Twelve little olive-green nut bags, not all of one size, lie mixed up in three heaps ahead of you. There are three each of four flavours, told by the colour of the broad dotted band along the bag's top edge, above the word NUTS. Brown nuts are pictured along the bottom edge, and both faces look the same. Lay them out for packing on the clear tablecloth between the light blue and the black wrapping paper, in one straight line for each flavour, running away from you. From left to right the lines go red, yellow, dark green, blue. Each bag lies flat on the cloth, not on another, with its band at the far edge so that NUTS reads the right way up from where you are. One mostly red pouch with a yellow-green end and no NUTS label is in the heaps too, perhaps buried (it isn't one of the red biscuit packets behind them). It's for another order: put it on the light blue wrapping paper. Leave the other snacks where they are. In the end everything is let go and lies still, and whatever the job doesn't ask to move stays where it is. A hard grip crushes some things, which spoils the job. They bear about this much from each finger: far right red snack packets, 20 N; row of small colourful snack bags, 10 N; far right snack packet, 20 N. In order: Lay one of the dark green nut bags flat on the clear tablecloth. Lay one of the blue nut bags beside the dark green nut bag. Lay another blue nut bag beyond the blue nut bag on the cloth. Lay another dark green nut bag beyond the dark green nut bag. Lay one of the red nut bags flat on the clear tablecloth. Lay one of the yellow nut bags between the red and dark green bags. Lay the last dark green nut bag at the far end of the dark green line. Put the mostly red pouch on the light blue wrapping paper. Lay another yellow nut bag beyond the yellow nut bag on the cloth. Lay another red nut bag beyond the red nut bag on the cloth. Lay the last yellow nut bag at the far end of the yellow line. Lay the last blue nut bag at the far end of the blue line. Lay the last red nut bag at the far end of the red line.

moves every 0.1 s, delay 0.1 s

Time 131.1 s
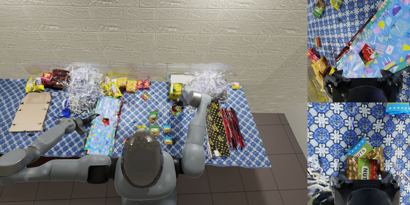C561 R555834414481598496402481504087e566691359 L387796376530580551436557449101e350677270

R499501500500500500495
R499501500500500500508
hold
hold
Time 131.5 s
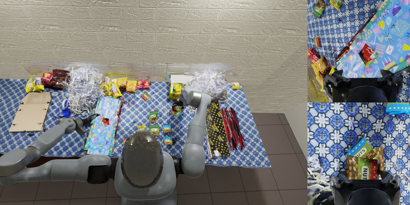C561 R555834414481598496402481504086e566691359 L387796376530580551436557449101e350677270

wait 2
R500493500
R501486500
R502475502
R503469502
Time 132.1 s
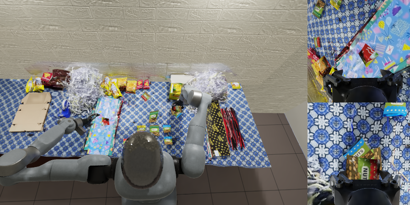C561 R554831414481598496402481504086e566688358 L387796376530580551436557449101e350677270

R503467502
R502467501e510475491
R502480501e509485494
R500492501
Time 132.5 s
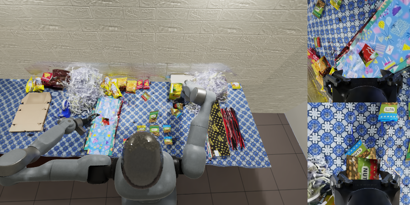C561 R555819414481598496402482504086e568680356 L387796376530580551436557449101e350677270

hold
hold
R501499501
R501499501
R501499501
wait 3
R487497494501504501500
R473495488502509501500
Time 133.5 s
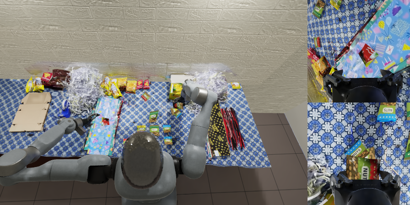C561 R555818414481598497402481505086e569678355 L387796376530580551436557449101e350677270

R476496487501506501500
R474499485500506501500e502491496
R471501485501510501500e506492496
R462500481501510503500
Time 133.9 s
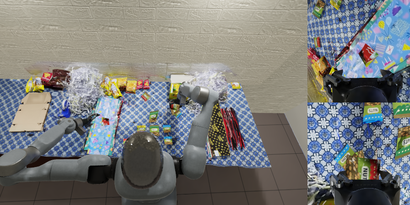C561 R545817410480598502403480517086e568673354 L387796376530580551436557449101e350677270

R476500486500505502500
R478501487500505501500
R471501487501509502500e509500497
R463501481501510503500e511502497
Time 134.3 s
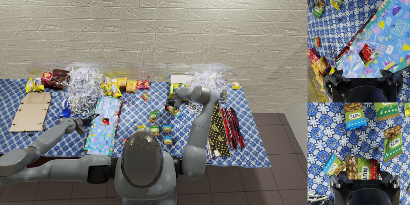C561 R534817406479598506406478527086e569670353 L387796376530580551436557449101e350677270

R475501486500507503500
R476502485499506502500
R472502487500509502500
R463502481499509503500e504507501
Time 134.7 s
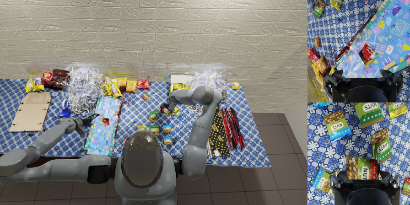C561 R523817402477597510412474539086e571671352 L387796376530580551436557449101e350677270

R476501486499506502500e509508500
R476502486499507503500
R472502486499509502500
R464503480498509503500
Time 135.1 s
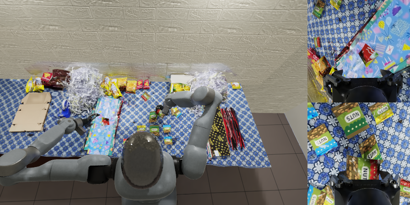C561 R513818397475596513418472549086e572673353 L387796376530580551436557449101e350677270

R476502486499505502500e504511502
R477502486498506502500e507515502
R471502485497510503500
R463502480497510504500
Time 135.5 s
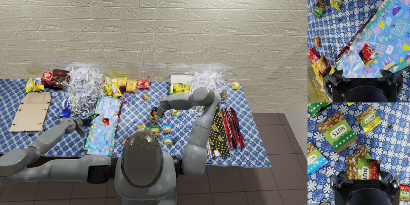C561 R502818393474595515425471559086e572676354 L387796376530580551436557449101e350677270

R477502486498505502500
R477502486498505502500e501516504
R472502486497509502500e501522505
R463503480495510504500
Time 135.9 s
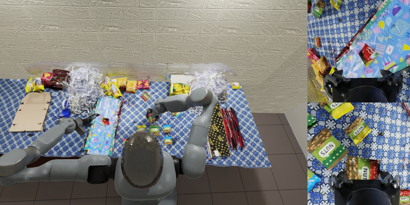C561 R491818388473595515433470568086e570681356 L387796376530580551436557449101e350677270

R476502487497506503500
R476502487497505502500
R471502486496508502500
R463502482495509503500e491526506
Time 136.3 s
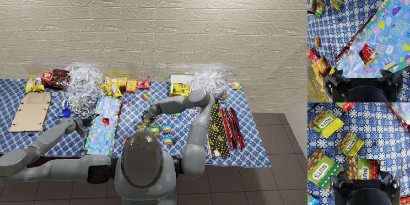C561 R481819383471595514443471577086e569687357 L387796376530580551436557449101e350677270

R477502488497505502500e497521503
R476502487496506502500
R472502486495509502500
R462502482494508503500
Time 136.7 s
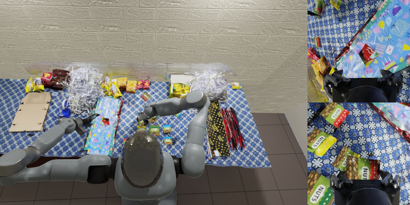C561 R470819379470595512452474584086e566694359 L387796376530580551436557449101e350677270

R477502488496505502500
R477501489496505502500
R472502487494508501500
R463502482494509502500
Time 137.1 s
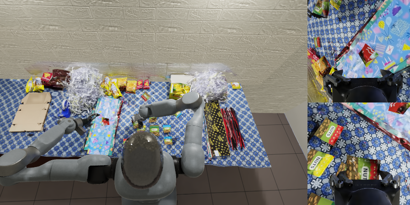C561 R460819374468594508462479590086e561700360 L387796376530580551436557449101e350677270

R475501489496505502500
R477506488495506501500
R473509488493510501500e478514501
R471509484493508502500e477511501
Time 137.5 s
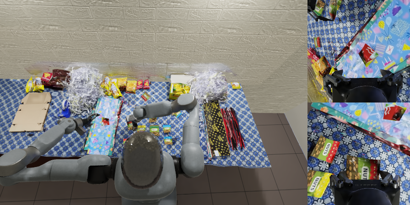C561 R449821370467594505473485595086e554706361 L387796376530580551436557449101e350677270

R482514492494507501500
R489520495493509501500
R491519495493508501500
R494516496496505500500e489505499
